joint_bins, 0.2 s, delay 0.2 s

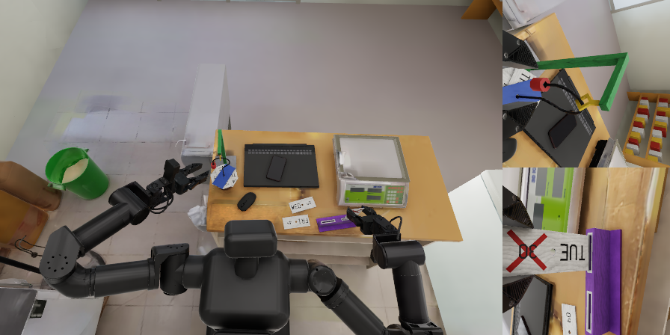R joints 67 -47 -95 -141 88 -66 -5, 300 -448 153, 70 12 -71, -18 98 0, 55. L joints -34 119 -34 -144 101 5 -4, 419 204 238, 68 -57 -47, -64 -77 0, 41. Camera -115 -23 1255, 48 2 -88, 4 -100 0

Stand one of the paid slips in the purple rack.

128 130 132 127 132 131 127 108 128 128 128 128 128 128 128 100
